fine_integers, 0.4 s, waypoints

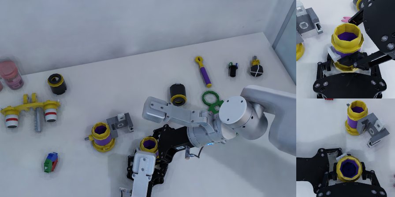R 497 -74 51, 22 66 -72, 94 -34 -2, 46. L 487 -66 15, 86 -35 -38, -37 -93 0, 60. Camera 205 -3 744, 53 -12 -84, -21 -98 0
49710,-7445,5056,-20997,-14568,-8349,4597,48659,-6638,1466,24048,-4695,16092,5965

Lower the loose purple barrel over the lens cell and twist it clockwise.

49454,-7546,4928,-22136,-13264,-8860,76,48530,-6845,1467,23979,-4745,16023,1826
